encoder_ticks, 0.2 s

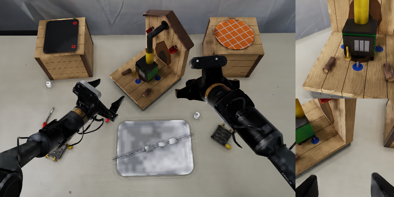R joints 31 82 -65 -19 39 32, 355 -134 250, 69 12 -72, 18 -98 0, 48. L joints -12 94 -33 33 -39 -14, 383 136 148, 77 -52 -36, -59 -80 -10, 91. Camera 4 6 852, 45 0 -89, 0 -100 -1
2396,2986,1307,1833,2487,2407,48,1910,3122,1676,2428,1600,1886,91

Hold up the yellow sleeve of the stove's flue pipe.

2431,3133,1161,1798,2502,2446,48,1907,3285,1530,2519,1518,1814,91
